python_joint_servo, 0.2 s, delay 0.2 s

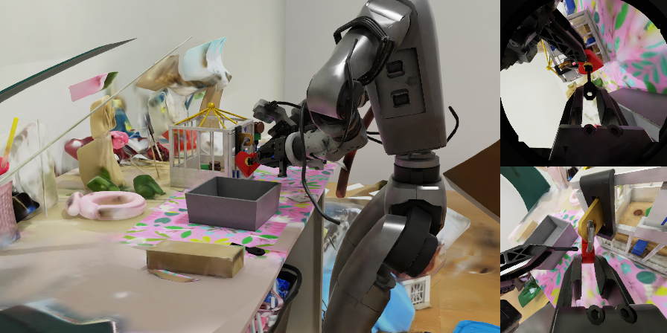R joints -19 -28 40 -11 56 22 -8, 249 12 72, 55 67 -50, 51 -74 -43, 16. L joints -37 61 -106 -29 55 65 19, 225 75 92, 83 -46 -30, -8 45 -89, 17. Camera -66 1226 368, 26 -94 -24, -96 -26 0
right.servo_j([-0.330, -0.496, 0.703, -0.193, 0.982, 0.391, -0.138])
right.gripper.move(0.016)
left.servo_j([-0.638, 1.064, -1.842, -0.500, 0.968, 1.133, 0.324])
left.gripper.move(0.017)

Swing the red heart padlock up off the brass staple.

right.gripper.move(0.000)
left.servo_j([-0.651, 1.055, -1.837, -0.498, 0.965, 1.135, 0.311])
left.gripper.move(0.000)
